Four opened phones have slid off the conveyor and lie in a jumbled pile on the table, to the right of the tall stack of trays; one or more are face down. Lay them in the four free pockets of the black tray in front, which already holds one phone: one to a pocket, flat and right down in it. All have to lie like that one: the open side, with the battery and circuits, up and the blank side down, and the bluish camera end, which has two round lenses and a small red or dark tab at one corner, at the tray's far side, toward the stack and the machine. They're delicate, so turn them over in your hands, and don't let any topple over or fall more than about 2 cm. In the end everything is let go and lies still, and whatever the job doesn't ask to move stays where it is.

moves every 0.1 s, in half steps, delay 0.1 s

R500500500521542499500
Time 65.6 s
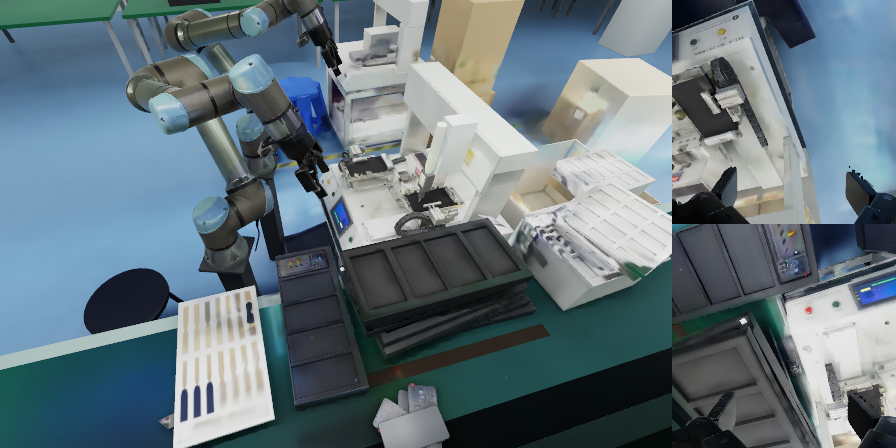C549 R491637402546589498506500600088 L501634559548588498506499600087

R500500500544584498500
R500500500560616497500
R500500500560616497500
R502500499558616498500
R502500499558616498500
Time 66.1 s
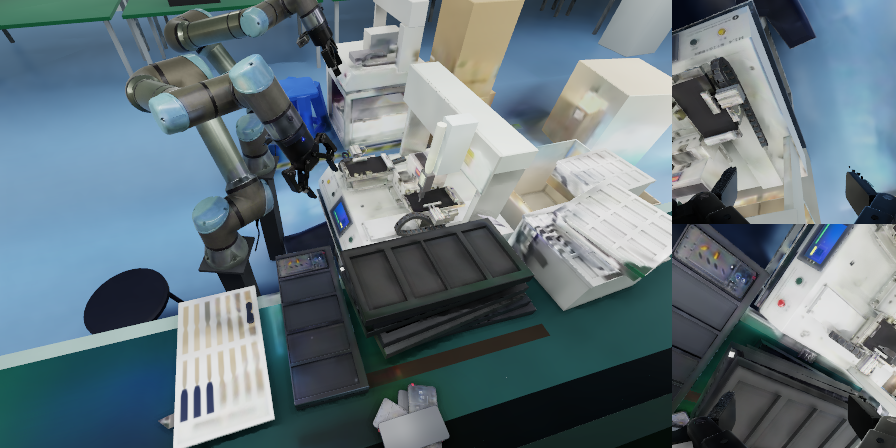C549 R491638402545589498566468568088 L501634559548588498506499600087

R501498497537574498500
R499498498516532499500
hold
hold
hold
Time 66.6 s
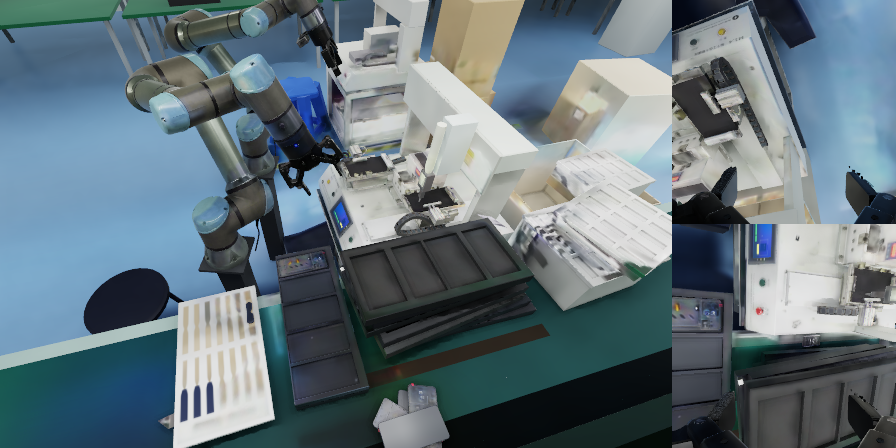C549 R491637402545589498586457529088 L501634559548588498506499600087

R504498494500502500500
R512496479504508501500
R525494454508518504500
R538494424513528506500
R553498398516536510500
R565506376519544513500
R575516356520550515500
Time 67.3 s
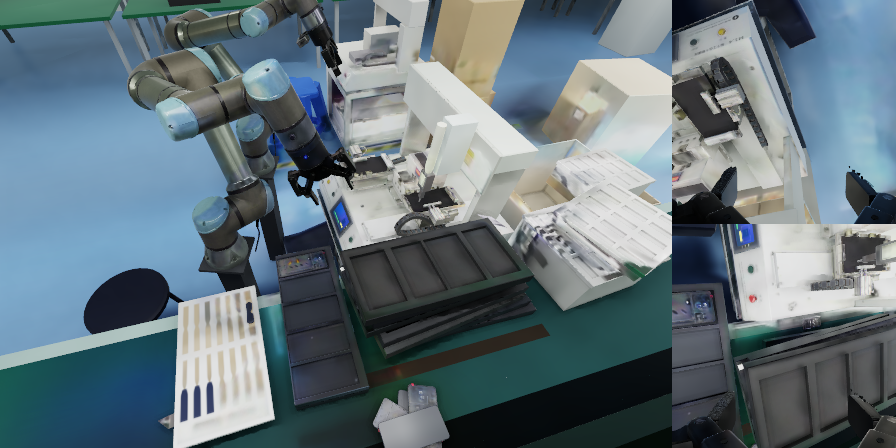C549 R498637388541591497591460509088 L501634559548588498506499600087

R582532339520556517500
R587550322520560517500
R588572311520564517500
R585594304520566517500
R583616303519568519500
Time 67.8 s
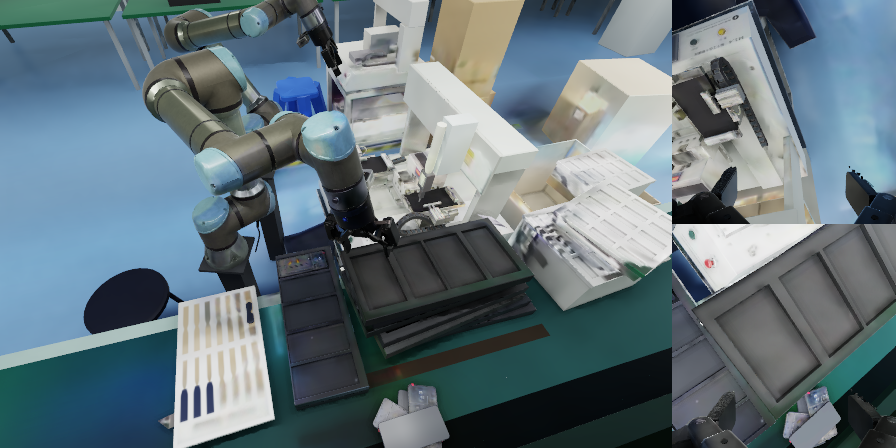C549 R517647350528596497589473462088 L501634559548588498506499600087

R578636306517568520500
R568654316514566518500
R557666328512564517500
R548672343510560518500
R537670362507556516500
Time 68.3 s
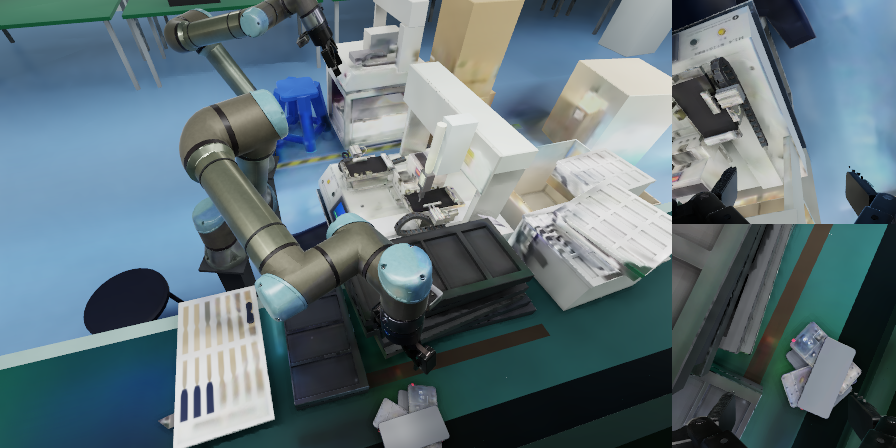C549 R533678309512599498560491420088 L501634559548588498506499600087

R527664382507550515500
R517650404504544513500
R511628425504536511500
R504598448501526508500
R502562468501516504500
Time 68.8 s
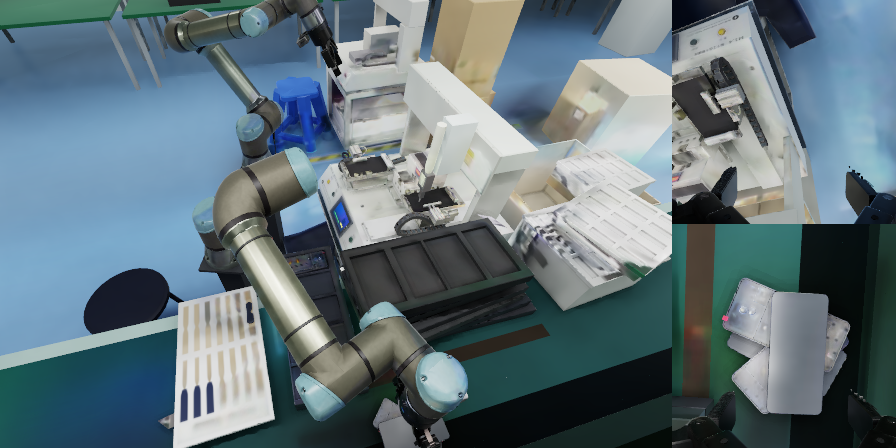C549 R538711286501600500529500404088 L501634559548588498506499600087

R499528485501508502500
R500508494
hold
hold
hold
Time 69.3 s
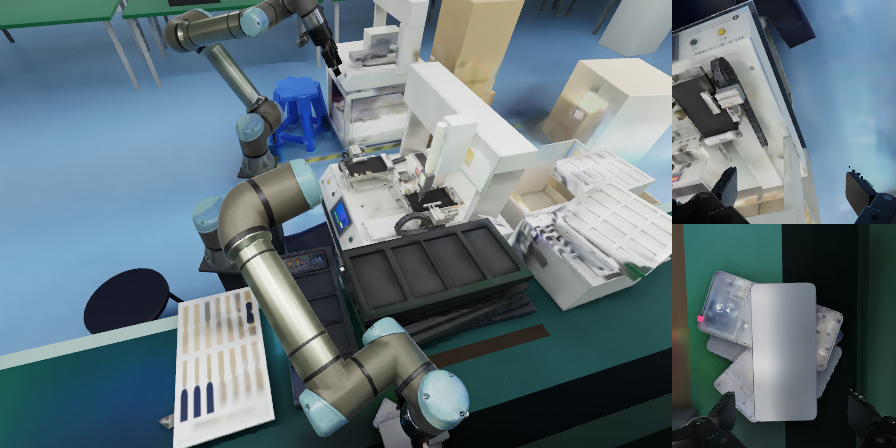C549 R538717283500600500524500403088 L501634559548588498506499600087

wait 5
R514540504500498500500
R541612516499496503500
R552644523499494503500
R535598518
R510532505
R501500502
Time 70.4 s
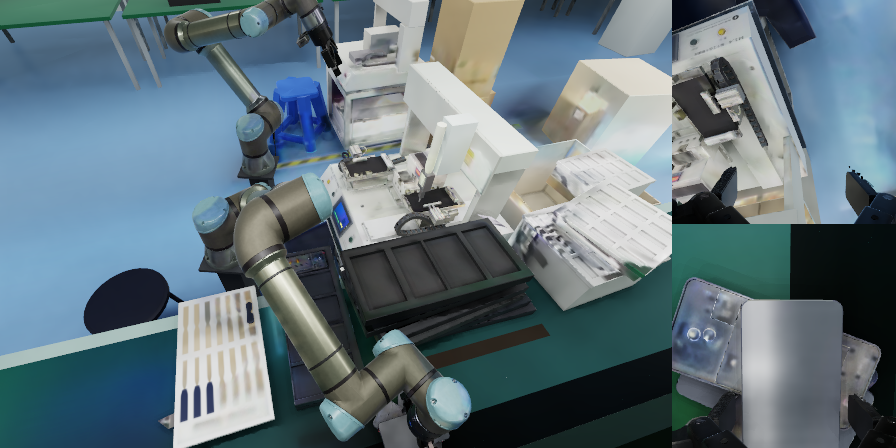C549 R545736285499600500526500404088 L501634559548588498506499600087

hold
hold
R500500500500500500460
R500500500500500500460
R500500500500500500460
R500500500500500500460
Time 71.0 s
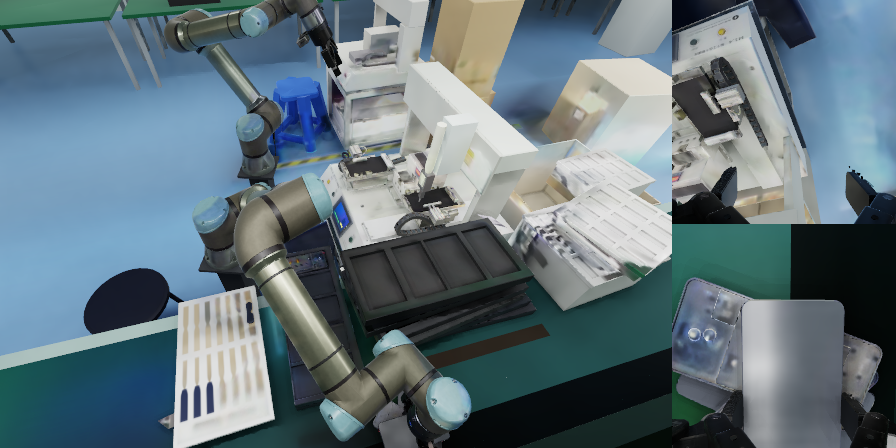C549 R545736285499600500526500404075 L501634559548588498506499600087

R500498500500500500460
R500500500500500500460
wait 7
R500498500
R500492500
R500488500
R500466500
R502446499
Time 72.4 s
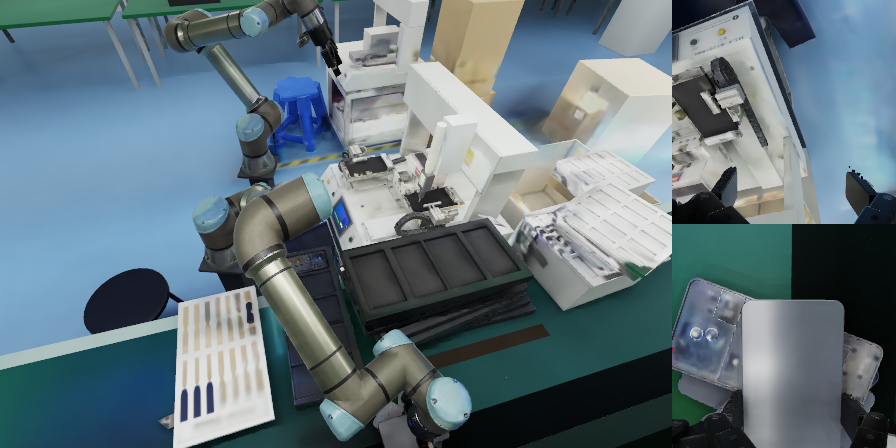C549 R545735286499600500526501404075 L501634559548588498506499600087

R487424513498516501490
R474414523497534499490
R454416540497546499490
R450424546499548498490
R464456533500530500490
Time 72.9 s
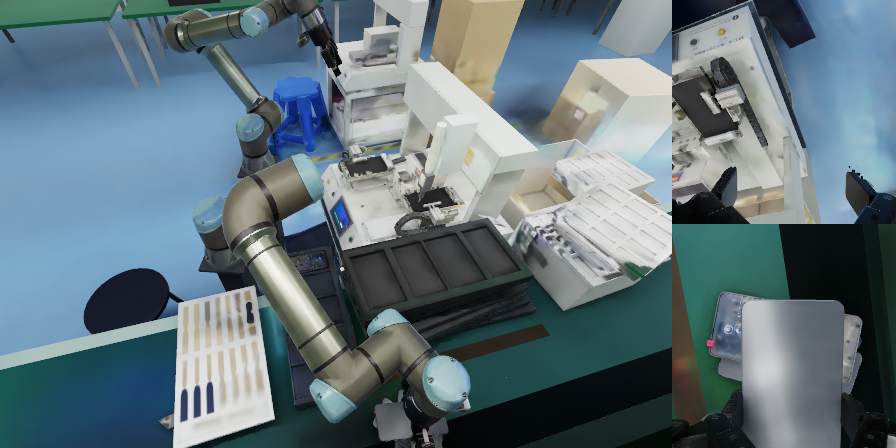C549 R540719290499600499507499400075 L501634559548588498506499600087

R485478513500514500490
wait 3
R487494504502504499490
R452478516506516500490
R401454539515536501490
R357430566522556503490
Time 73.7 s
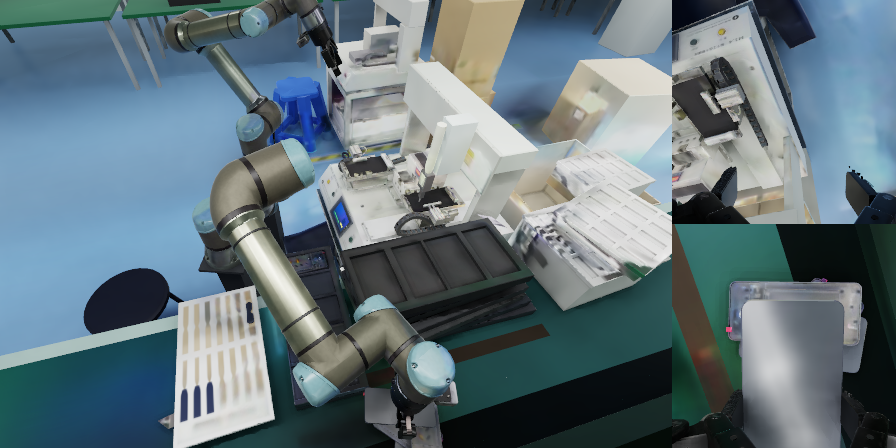C549 R531714295499600502492502400075 L501634559548588498506499600087

R324420598527570504490
R308420628529580505490
R307426656532586508490
R319438675535588510490
R341452684533586512490
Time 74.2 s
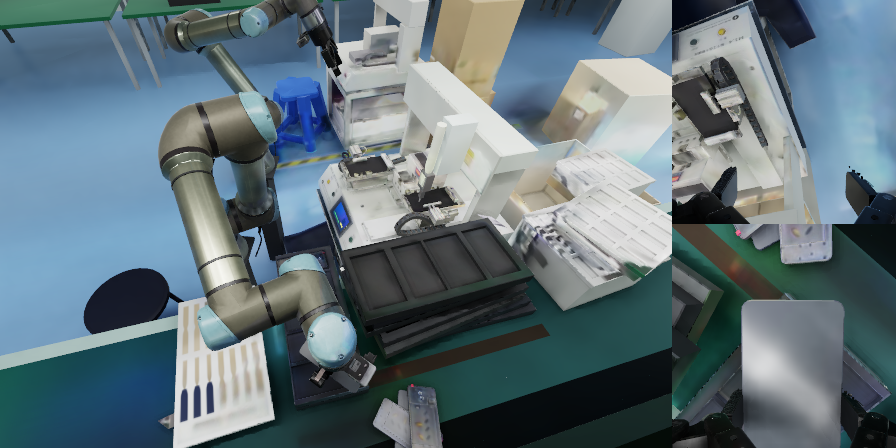C549 R492698321502597525439521424075 L501634559548588498506499600087

R369470680531578511490
R401484661528568510490
R432494627523552507490
R460498583515534506490
R485500538506514504490
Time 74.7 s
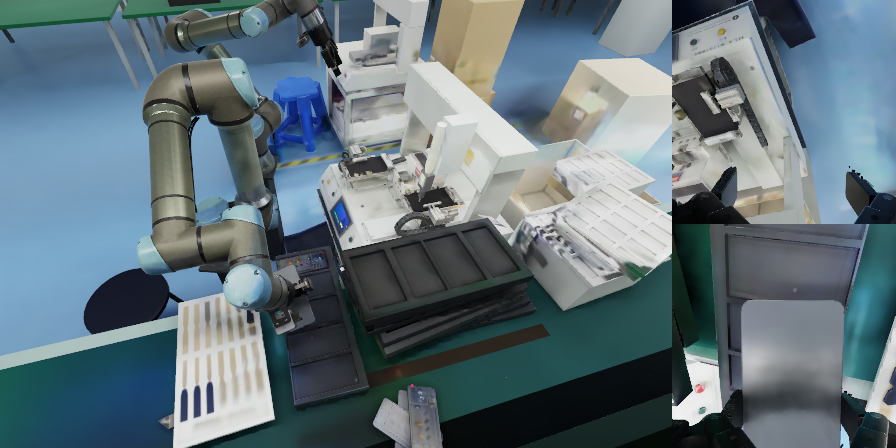C549 R467692356513590542408526471075 L501634559548588498506499600087

R497500509
hold
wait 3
R501500510502504499490
R508500537504510501490
R517500579508520504490
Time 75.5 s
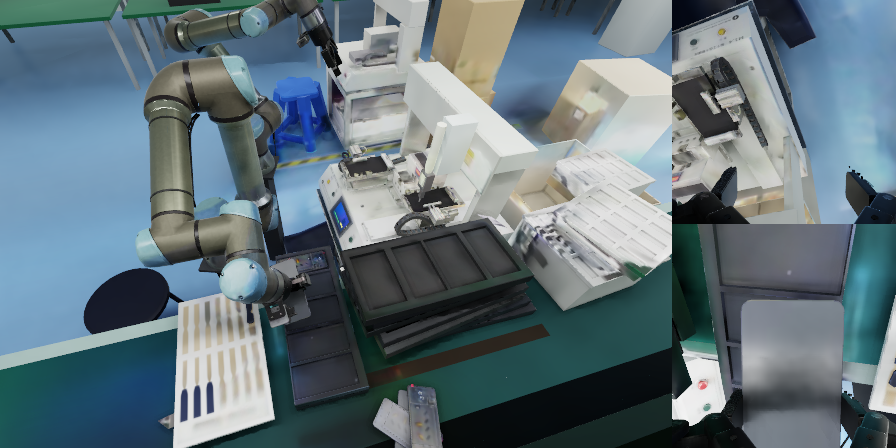C549 R466692360513589543406526476075 L501634559548588498506499600087

R523502617511528509490
R524506646514536512490
R522512665517540513490
R517518675520542515490
R510526678522542516490
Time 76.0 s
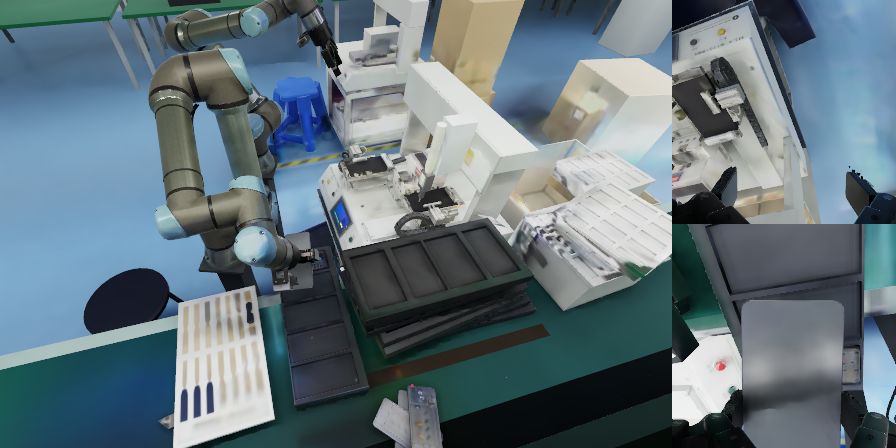C549 R471694388518586548402519503075 L501634559548588498506499600087

R502530668523542518490
R495532653521538518490
R494530628518532517490
R492528599514524512490
R495518561509516508490
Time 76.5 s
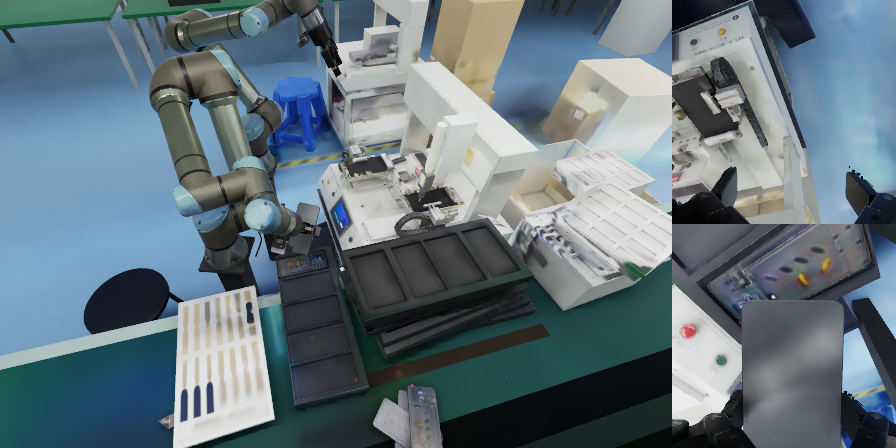C549 R471700423522580556406503533075 L501634559548588498506499600087

R497508528505506503490
R501502508
hold
hold
hold
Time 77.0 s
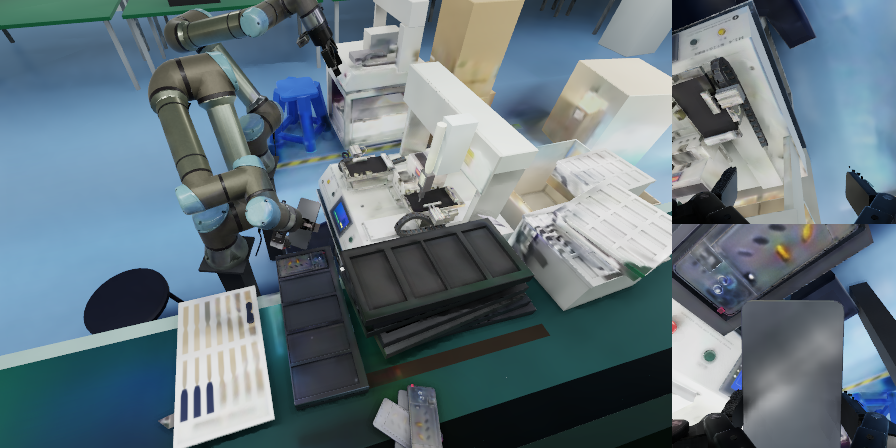C549 R470702428523579557407500537075 L501634559548588498506499600087

hold
L505504490500504500500
L517516463499516503500
L537534419497532503500
L549554373493550504500
L553568333491564505500
L545582304489578504500
L532592281488588502500
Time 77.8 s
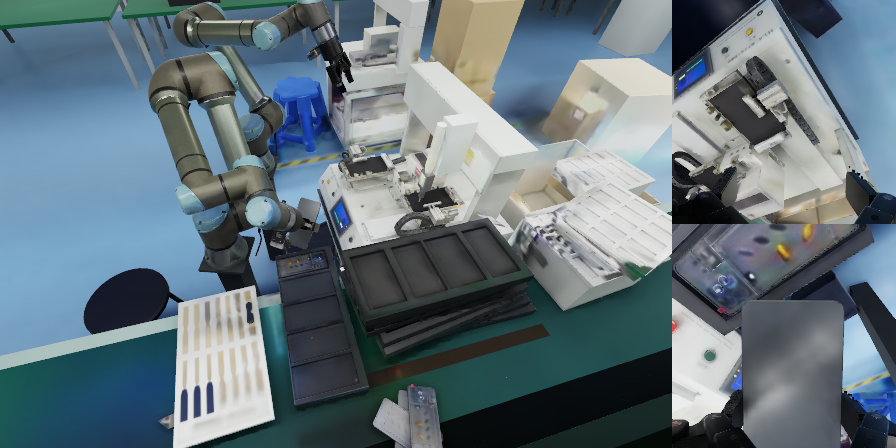C549 R470702428523579557407500537075 L510644535542588478538504592087

L510600265485594499500
L483602261482598495500
L456602268477600493500
L429600283473600490500
L409592305473594490500
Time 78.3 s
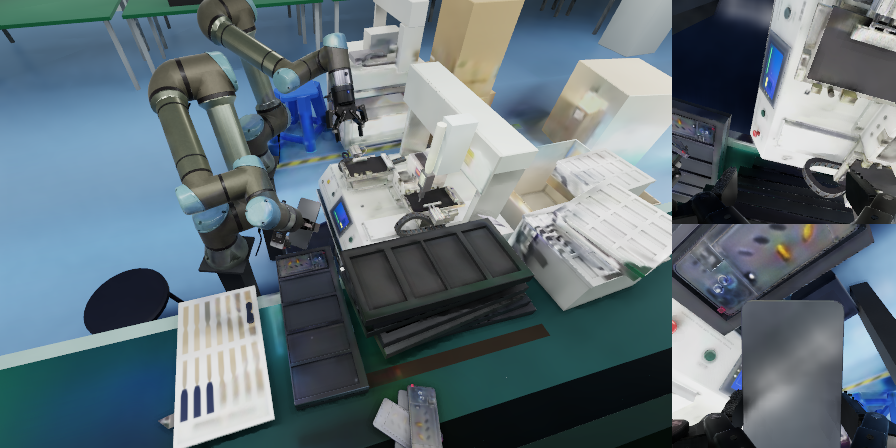C549 R470702428523579557407500537075 L508666483515581444591511540087

L393582333471586488500
L389572362471578488500
L391560393472568490500
L404548420474556492500
L423534445479542494500
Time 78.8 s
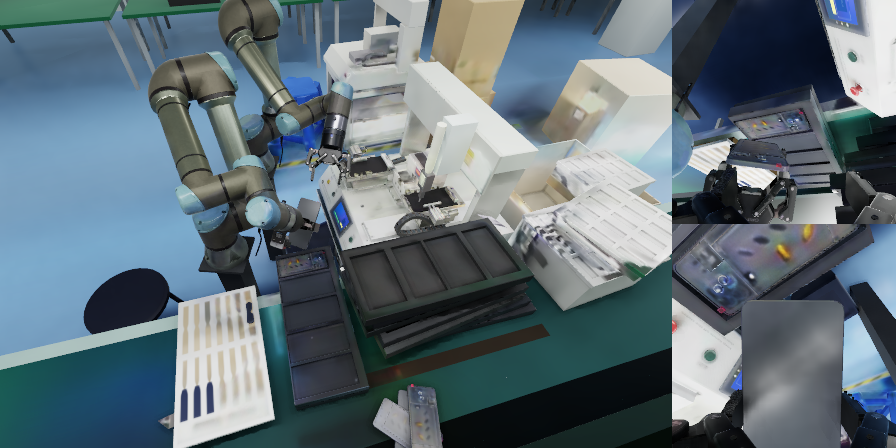C549 R470702428523579557407500537075 L485682449480567428597504477087

L451522467486526496500
L479510486496512499500
L495504497
hold
hold
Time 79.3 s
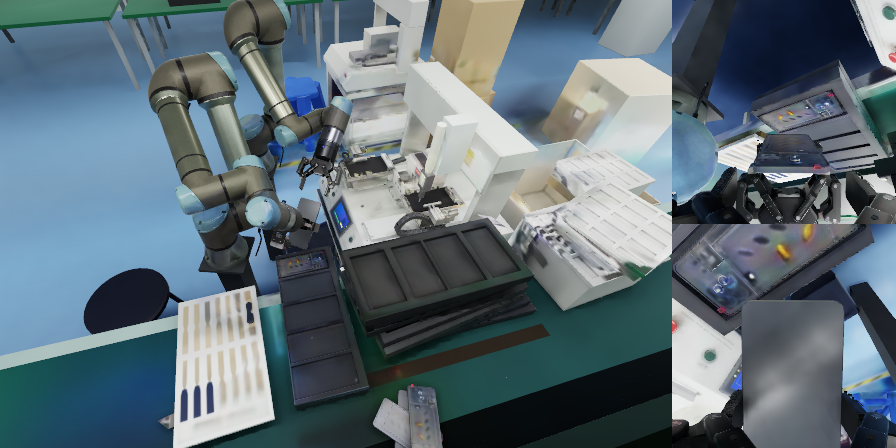C549 R470702428523579557407500537075 L477686444470562427593500462087

hold
R501492508
R504484518
R508472531
R514468535
R514468535
R515470533
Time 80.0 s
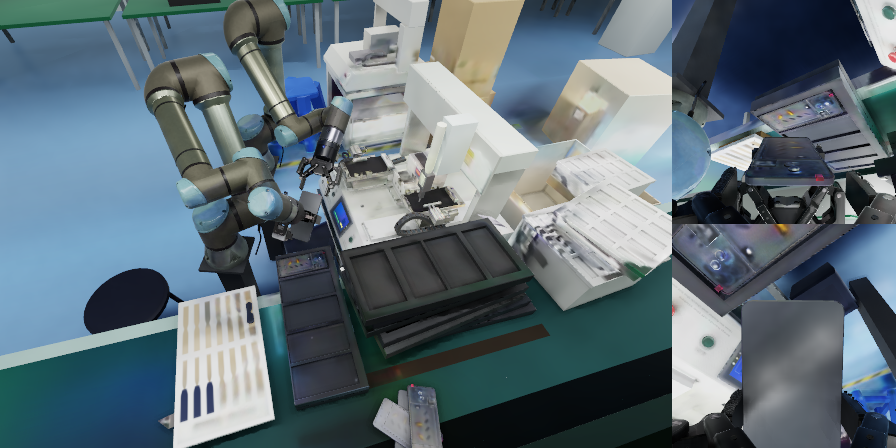C549 R472698434523579558407500537075 L477686444470562427593500462087

R510476524
R508482518
R505490509
R505492509
R503494503
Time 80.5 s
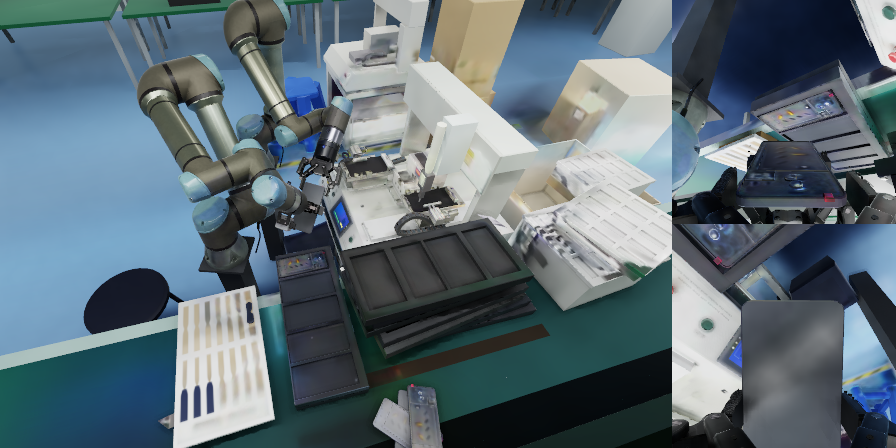C549 R474694438523578558407500537075 L477686444470562427593500462087

hold
hold
hold
hold
L500500500500500500460
L500500500500500500460
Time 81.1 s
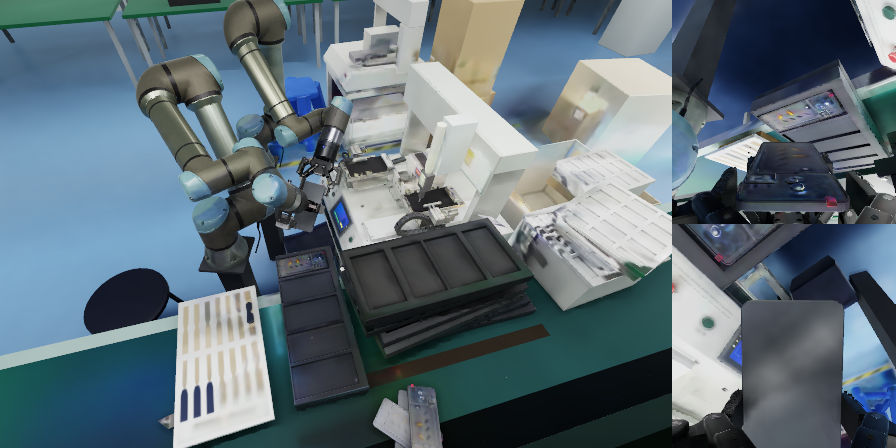C549 R474693439523579557407500537075 L477686444470562427593500462087

L500500500500500500460
L500500500500498500460
L500500500500498500460
L500502500500498500460
hold
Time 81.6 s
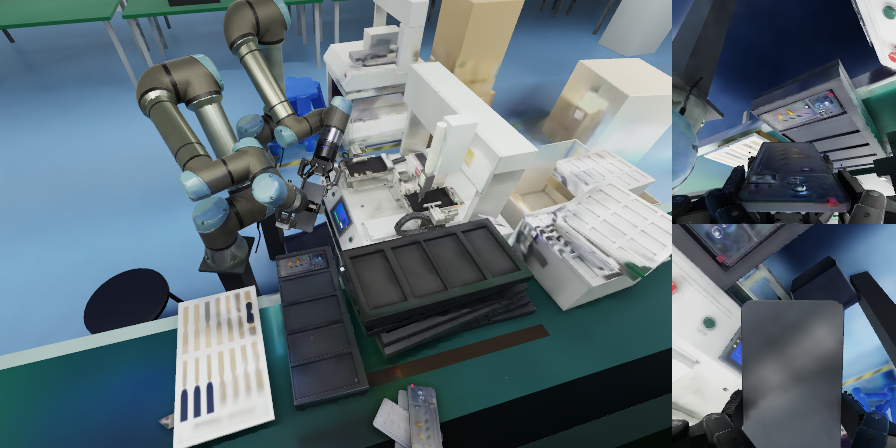C549 R474693438523579557407500537075 L477686444470561427593501463076

hold
hold
hold
R498500501500500500514
R498500501500500500513
R498500501500500500513
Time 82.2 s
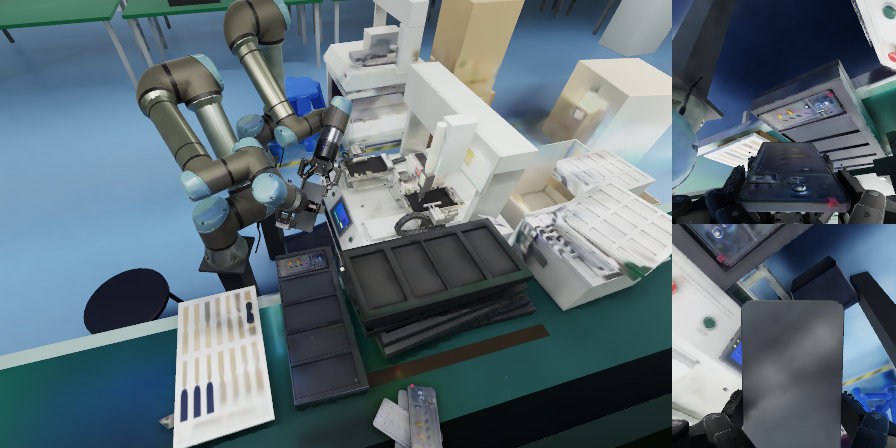C549 R474693438523579557407500537078 L477686444470561427593500463076

R500502500500500500508
L498500501494516481490
L498500501486530465490
L498500501475554437490
L500498500468566422490
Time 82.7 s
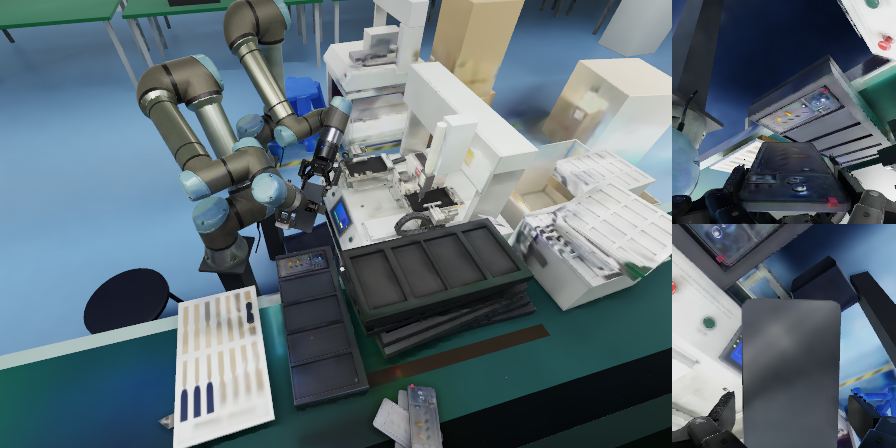C549 R474693438523579557407500537088 L477686444470562427587486452076

L500498500461578407490
L500496500461580406490
L500496500460582404490
L500498500462582403490
L502496499460582404490
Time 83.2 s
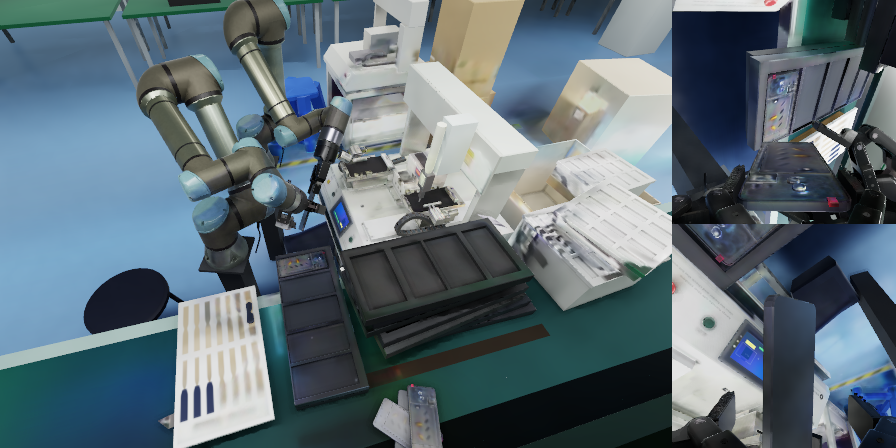C549 R474693438523579557407500537088 L476686444470562427516428432076

L499496498460582404490
L499496498460582404490
L500498500460580404490
L500498500460580404490
L500498500460580404490
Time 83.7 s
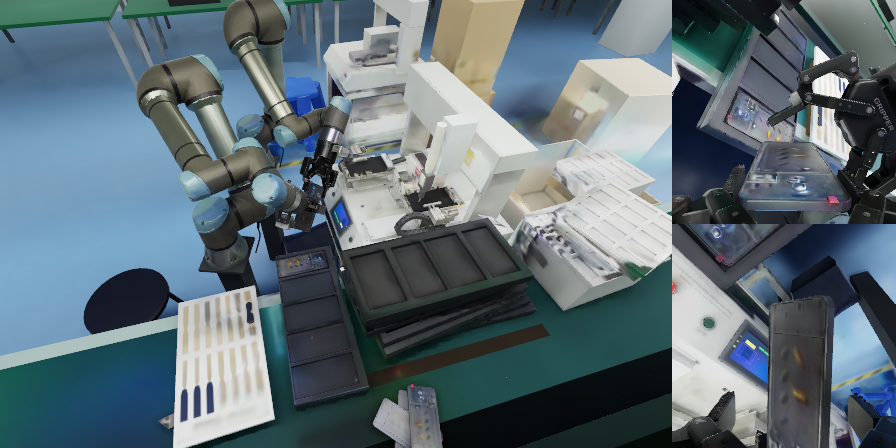C549 R474693438523579557407500537088 L476686444471562427427436475076

L500498500464574411490
L500498500468568420490
L498498501476552439490
L498498501481540454490
L500498500490518476490
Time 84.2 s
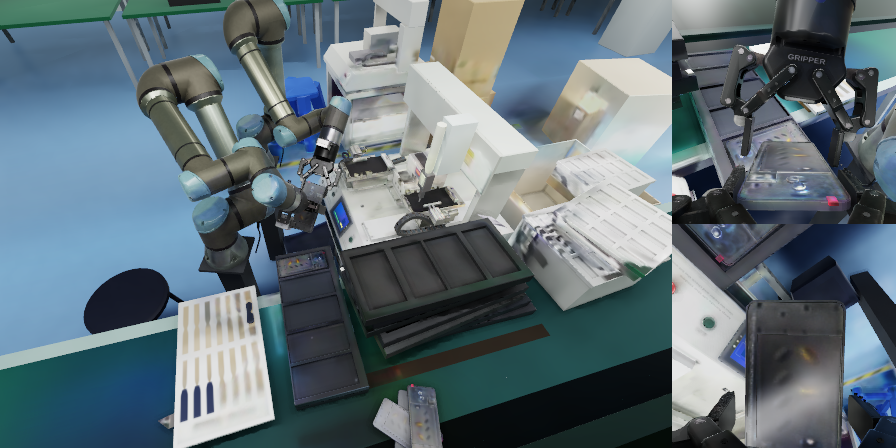C549 R474693438523579557407500537088 L476686444471562427405492532076

L500498500495508491490
hold
hold
hold
hold
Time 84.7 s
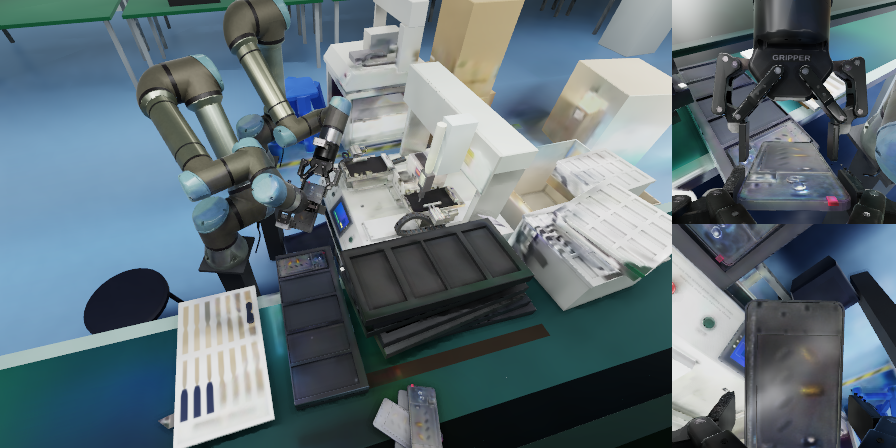C549 R474693439523579557407500537088 L476686444470561427407500537076

R501500502
R499502503
R499502503
R499502503500500500460
R500500500500500500460
R500500500500500500460
R500498500500500500460
R500500500500500500460
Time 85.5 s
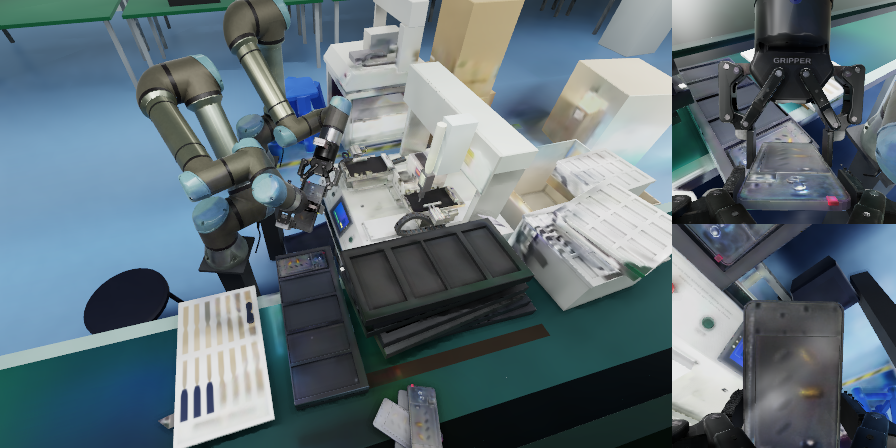C549 R474694439523579557407500537075 L476686444470561427407500537076

R500500500500500500460
R500500500
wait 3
L500500500499500498514
L500500500499500498511
L500500500499500498511
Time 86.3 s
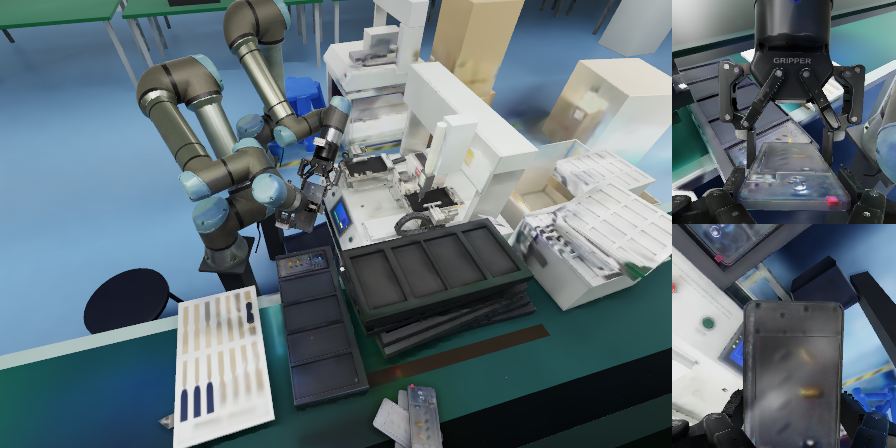C549 R474693439523579557407500537075 L476686444471561427407500537078

L498500501501500502507
hold
hold
hold
hold
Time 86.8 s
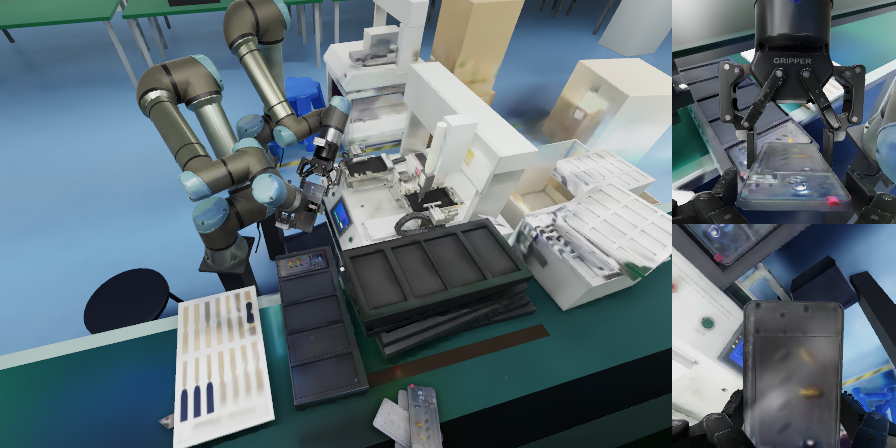C549 R474693439523579557407500537075 L476686444470561427407500537087

R493518477
R477552436
R468566422
R477544449
R491514486
hold
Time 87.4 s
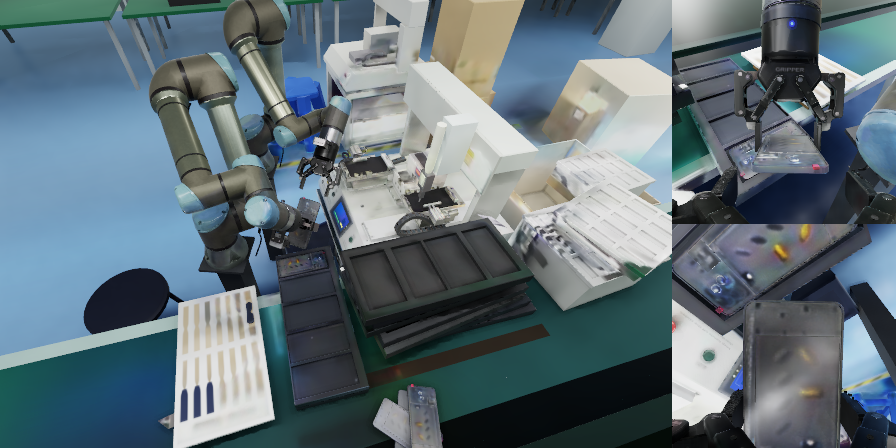C549 R470702428523579557407500537075 L476686444471561427407500537087

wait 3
R499502498499502503490
R499506490498506507490
R498514480494510515490
R497520465492514520490
R498526454489520525490
R498528444486526528490
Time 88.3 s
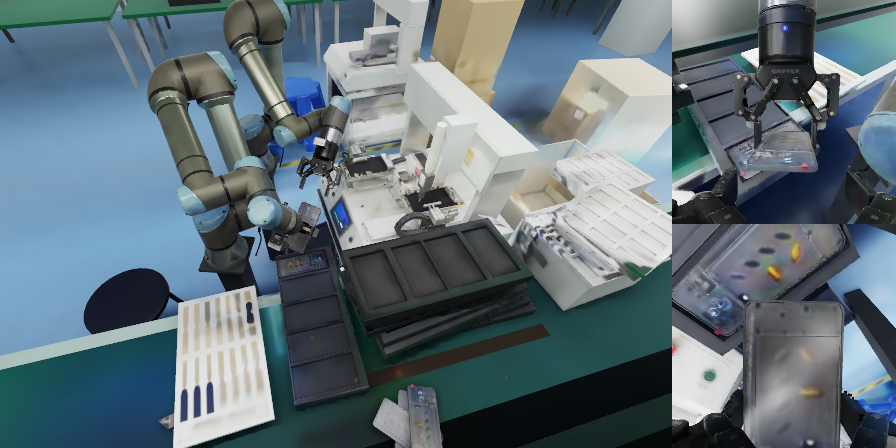C549 R469705424520583553410494544075 L476686444470561427407500537087

R500532435483530531490
R504532427479534532490
R506534420476538531490
R509532419476544529490
R511528417475546525490
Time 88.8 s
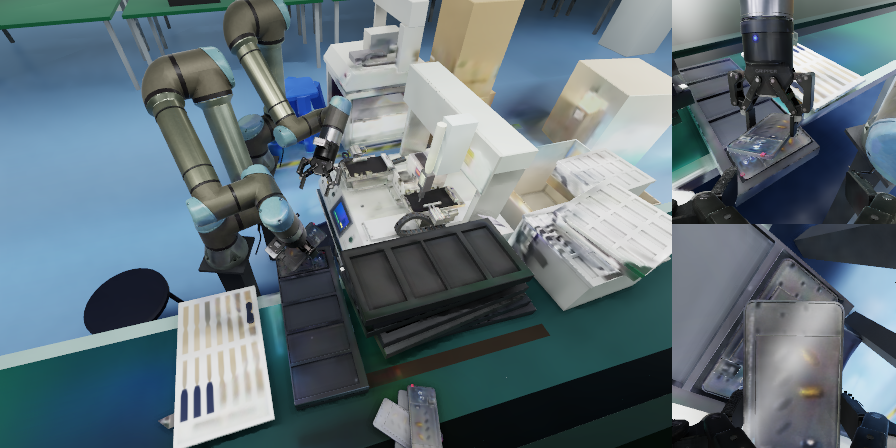C549 R470712409510593535428483567075 L476686444470561427407500537087

R515524417473546521490
R518520419472546518490
R519518424473544515490
R518514433474542511490
R517510442477536507490
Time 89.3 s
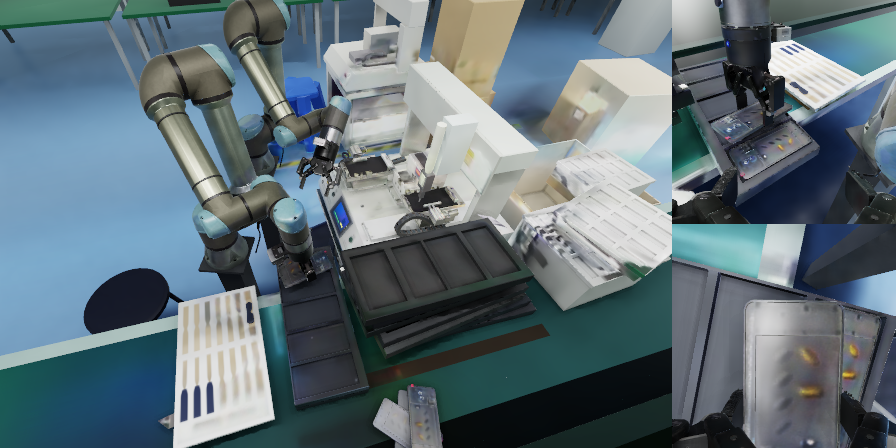C549 R473718391504599513458490590075 L476686444470561427407500537087

R516506453480532504490
R512506465488524502490
R508502479492514501490
R503500489496506499490
R501500497
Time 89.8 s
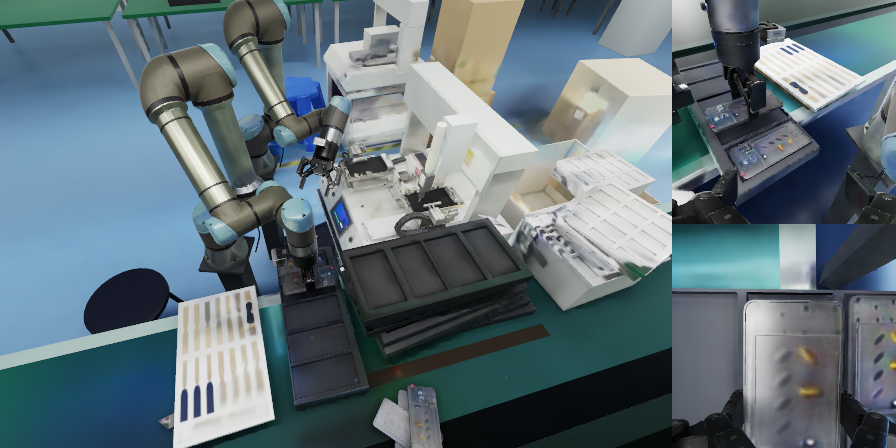C549 R476719382503600500477500597075 L476686444470561427407500537087

hold
hold
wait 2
R497518497
R488548496501498502490
R482562495
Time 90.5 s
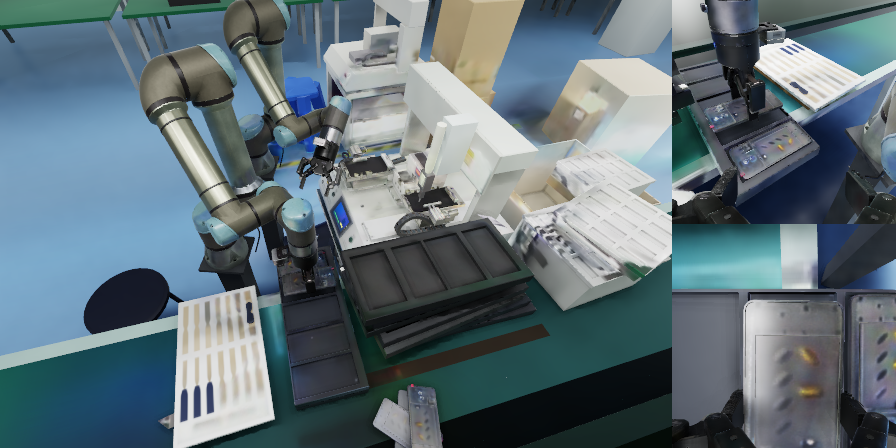C549 R475720382503600499478501597075 L476686444470561427407500537087

R487540498
R495512497
hold
hold
hold
R500500500500498500514
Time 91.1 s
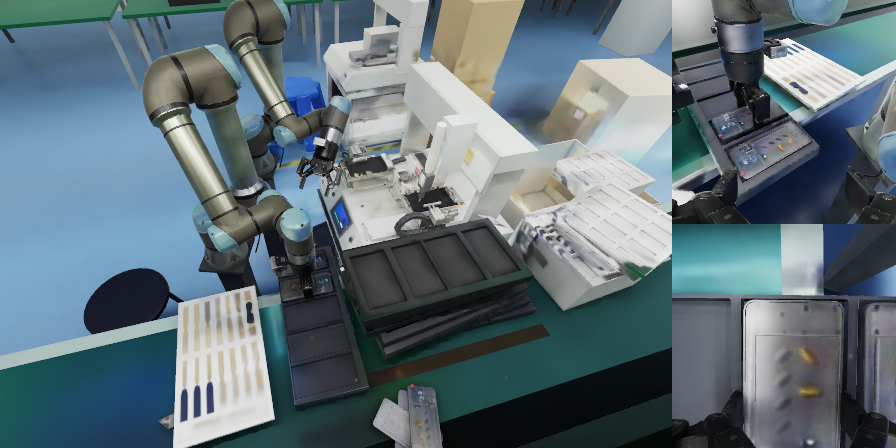C549 R473727381502600500477500597075 L476686444470561427407500537087

R500500500500498500513
R500500500500498500513
R500500500500500500508
hold
hold
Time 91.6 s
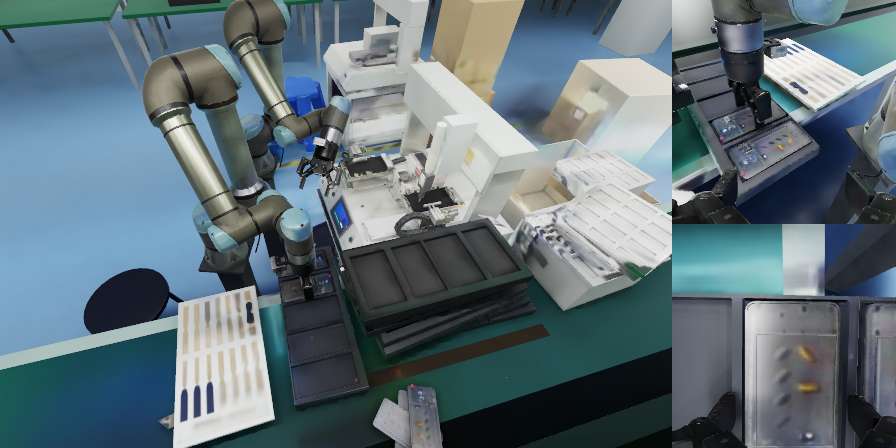C549 R473727381502600500476501597088 L476686444470561427407500537087

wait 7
R500488500
R500476500
R503446482500484500500
R503428463500466500500
R505412431498454501500
R505414412498454501500
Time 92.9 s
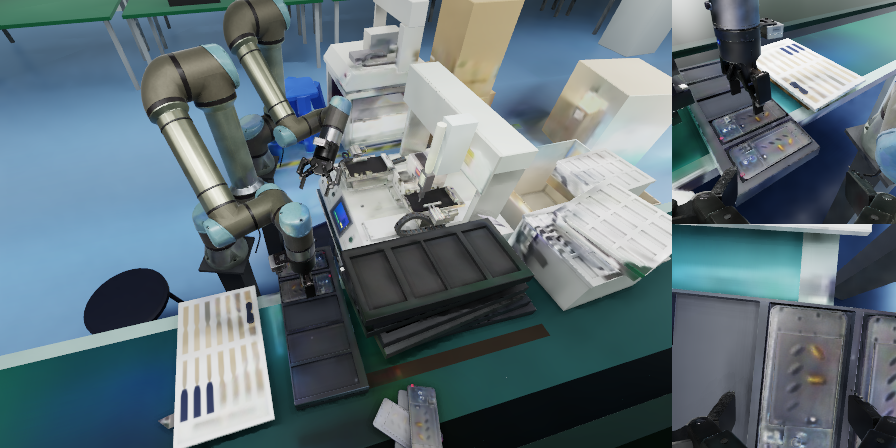C549 R474717377502600500464500593088 L476686444470561427407500537087

R508420394498454501500
R506426391500452500500
R508430390500452500500
R508428390500454500500
R507436399500454500500
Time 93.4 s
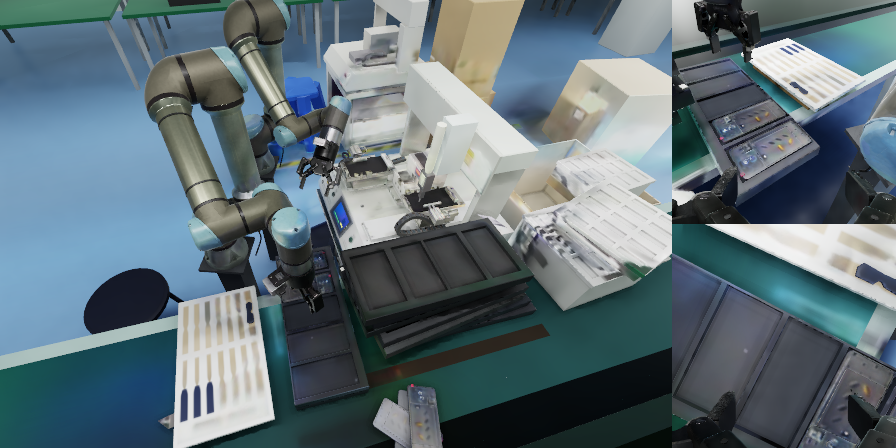C549 R475699354502600500433501574088 L476686444470561427407500537087

R506442408500454500500
R503468446500470500500
R503486476500486500500
hold
hold
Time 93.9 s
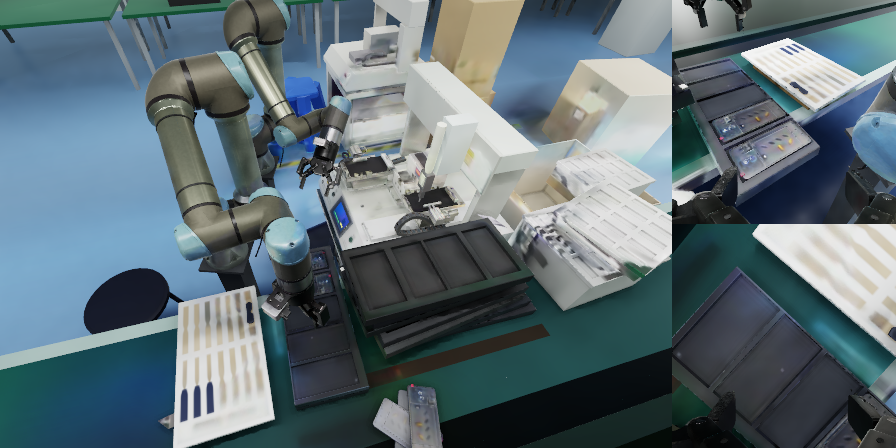C549 R476690340502600500417501556088 L476686444470561427407500537087

hold
R507500496
R526498477500494500500
R555494448500488500500
R585496420500480500500
R613506402500476500500
R637520392500472500500
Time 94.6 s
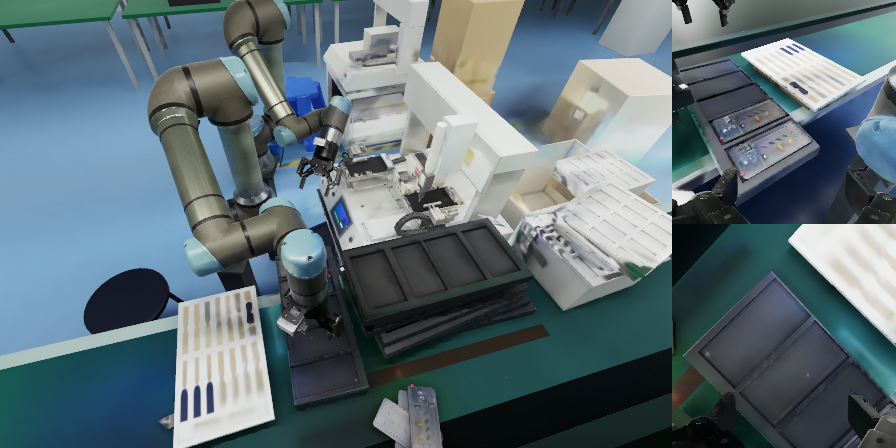C549 R487690330502600500413501549088 L476686444470561427407500537087

R656538390501470502500
R669556394501468502500
R675578405501466502500
R674592422501466502500
R664602440501468502500
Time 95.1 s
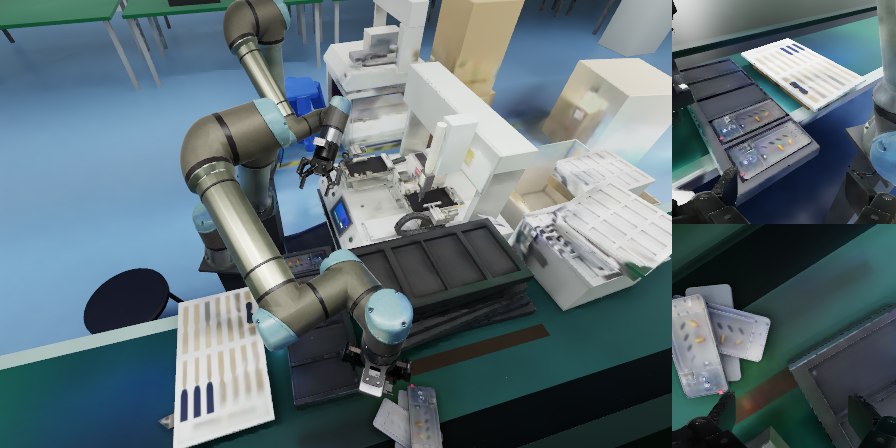C549 R523700306501600500404501527088 L476686444470561427407500537087

R648602458501472502500
R622596473500478500500
R592578485500484500500
R556552492500490500500
R527524498
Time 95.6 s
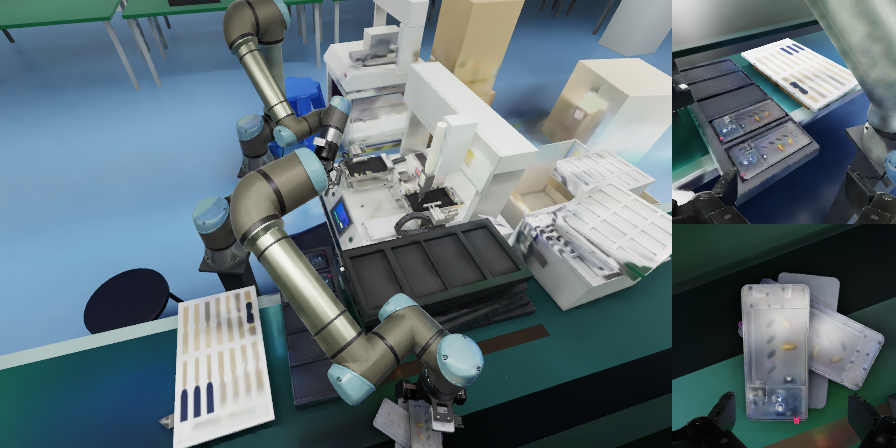C549 R551720298500600500400500509088 L476686444470561427407500537087

R506508500
hold
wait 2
R499534485495500504500
R498592461484502509500
R496616451478502511500
